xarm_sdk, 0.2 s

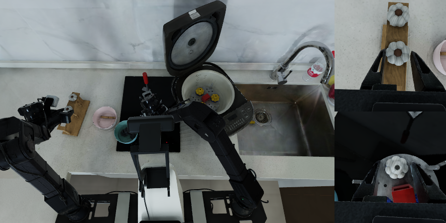R 410 39 245, 59 28 -76, 42 -91 -1, 51. L 379 420 315, 71 -12 -69, -16 -99 1, 38. Camera 20 -43 1116, 39 0 -92, -3 -100 -1
right.set_servo_cartesian([410.2, 38.5, 245.0, -179.4, -40.7, 24.6])
right.set_gripper_position(430)
left.set_servo_cartesian([379.0, 420.5, 315.5, 179.5, -46.3, -9.1])
left.set_gripper_position(322)

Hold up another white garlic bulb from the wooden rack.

right.set_servo_cartesian([412.1, 36.3, 242.5, -180.0, -40.5, 24.9])
right.set_gripper_position(440)
left.set_servo_cartesian([380.8, 418.5, 314.9, 179.5, -46.2, -9.2])
left.set_gripper_position(0)
